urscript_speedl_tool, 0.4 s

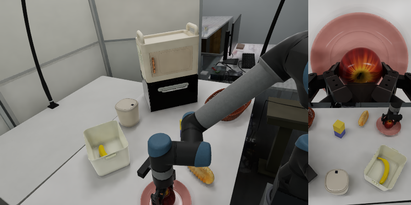R -27 709 434, 0 100 0, 54 0 84, 73. Camera 758, -5 53 85, 100 10 0

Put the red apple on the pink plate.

speedl(in_tool([0.000, 0.000, -0.013, 0.00, -0.01, 0.00]), a=5)
rq_move(0)
